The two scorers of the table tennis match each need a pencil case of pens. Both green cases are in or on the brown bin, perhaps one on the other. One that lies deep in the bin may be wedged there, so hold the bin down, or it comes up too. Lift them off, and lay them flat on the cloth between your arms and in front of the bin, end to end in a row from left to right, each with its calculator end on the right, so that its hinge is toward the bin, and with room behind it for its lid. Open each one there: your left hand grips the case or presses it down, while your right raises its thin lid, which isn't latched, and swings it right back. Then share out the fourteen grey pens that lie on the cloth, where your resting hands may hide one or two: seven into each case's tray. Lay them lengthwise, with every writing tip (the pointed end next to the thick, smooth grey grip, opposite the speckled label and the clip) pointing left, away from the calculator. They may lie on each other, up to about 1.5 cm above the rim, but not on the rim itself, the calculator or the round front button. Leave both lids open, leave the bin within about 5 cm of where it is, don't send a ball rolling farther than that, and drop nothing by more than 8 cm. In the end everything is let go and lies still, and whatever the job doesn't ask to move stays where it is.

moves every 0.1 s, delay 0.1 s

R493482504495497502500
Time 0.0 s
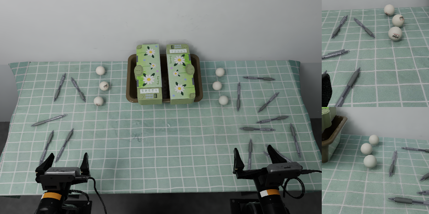C565 R576673291493528596600496509100 L429681289501537593600504497100

R487463508490495505500
R480447518486493507500
R476442525483492508500
R476452528483493506500
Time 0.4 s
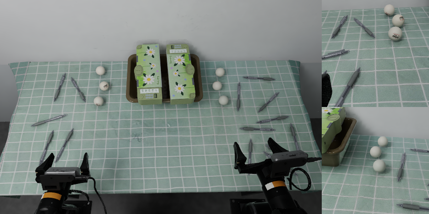C565 R572661294486538591599501514100 L429681289501537593600504497100

R477463528485495505500
R479473529486497504500
R481478530487498502500
R481481531489499500500
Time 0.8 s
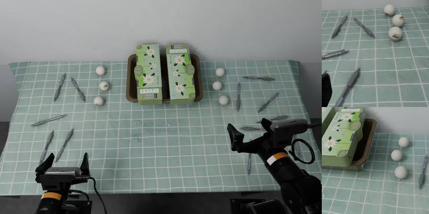C565 R564647304477552583597511520100 L429681289501537593600504497100

R479483532489499500500
R477487532489499500500
R477489533489499500500
R475493533490499499500
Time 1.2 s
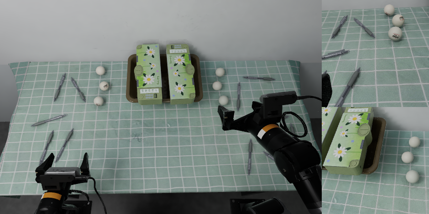C565 R556642314475561575597515520100 L429681289501537593600504497100

R474495533490499499500
R473499532491500499500
R473501532491500498500
R472504531491501498500
